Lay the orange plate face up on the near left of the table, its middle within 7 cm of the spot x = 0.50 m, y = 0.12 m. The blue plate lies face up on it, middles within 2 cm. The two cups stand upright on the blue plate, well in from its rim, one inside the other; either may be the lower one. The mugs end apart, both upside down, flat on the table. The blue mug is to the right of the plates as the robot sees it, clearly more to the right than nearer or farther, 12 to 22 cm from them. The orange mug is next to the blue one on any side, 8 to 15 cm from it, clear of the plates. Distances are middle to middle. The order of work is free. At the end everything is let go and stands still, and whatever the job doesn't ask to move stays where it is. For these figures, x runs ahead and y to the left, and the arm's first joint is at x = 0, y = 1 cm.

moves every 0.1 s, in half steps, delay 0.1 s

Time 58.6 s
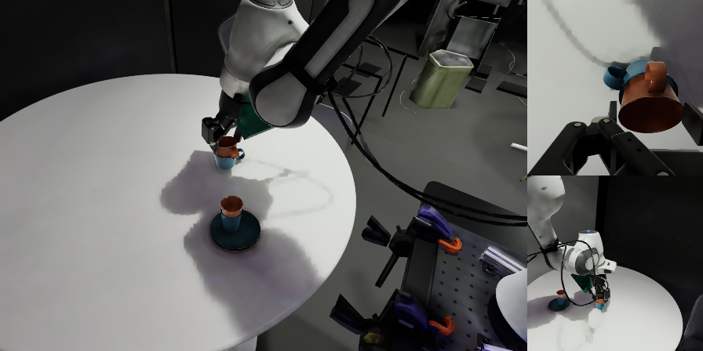C542 R491617405480596521423498436061e577481344

R500504500500500500490
R500504500500500500490
R502488500500500500490
R500470500
R500448502
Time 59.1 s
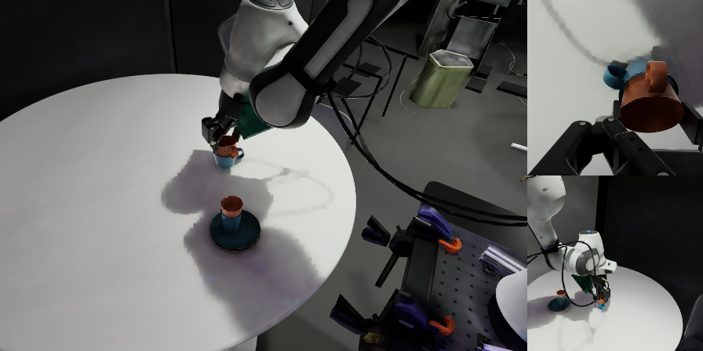C542 R491617405480596521423498436058e577481345

R500428502
R508422500494506494490
R518424497489510489490
R530444500479522485490
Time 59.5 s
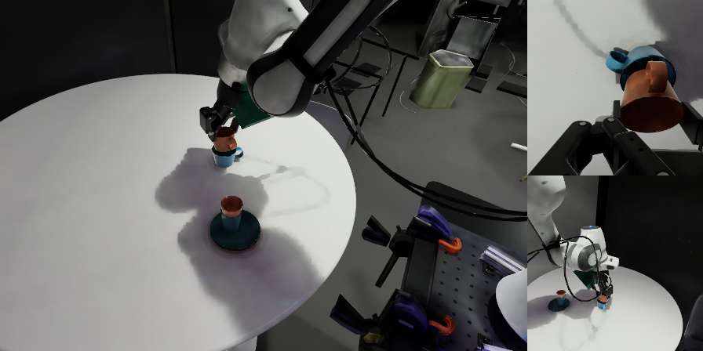C542 R490611408480595522423498436058e579480344

R536464500471530480490
R540480502467536480490
R538490504463540480490
R534498504461542482490
